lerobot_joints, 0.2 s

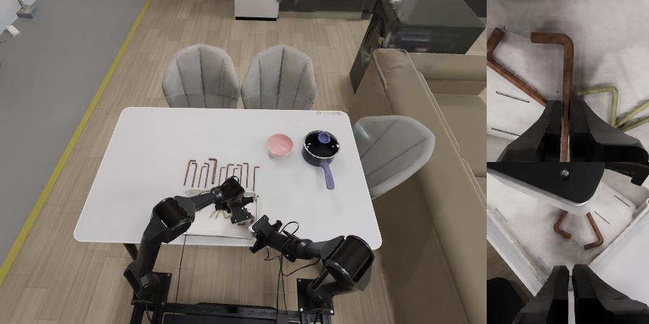R joints 46 86 -15 1 -21 -2, 203 -80 54, 48 50 -72, 72 -69 0, 2. L joints -44 122 -83 5 53 116, 305 11 21, 9 2 -100, -28 96 -1, 6. Camera -140 -42 1045, 56 2 -83, 4 -100 0
{"right_j1.pos": 46.1, "right_j2.pos": 86.1, "right_j3.pos": -15.3, "right_j4.pos": 1.3, "right_j5.pos": -20.9, "right_j6.pos": -1.5, "right_grip.pos": 2, "left_j1.pos": -44.0, "left_j2.pos": 122.1, "left_j3.pos": -83.5, "left_j4.pos": 5.0, "left_j5.pos": 52.5, "left_j6.pos": 115.7, "left_grip.pos": 7}

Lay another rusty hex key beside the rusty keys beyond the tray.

{"right_j1.pos": 46.0, "right_j2.pos": 86.1, "right_j3.pos": -15.3, "right_j4.pos": 1.0, "right_j5.pos": -20.2, "right_j6.pos": -1.3, "right_grip.pos": 3, "left_j1.pos": -44.8, "left_j2.pos": 120.1, "left_j3.pos": -86.4, "left_j4.pos": 4.2, "left_j5.pos": 57.6, "left_j6.pos": 115.5, "left_grip.pos": 0}
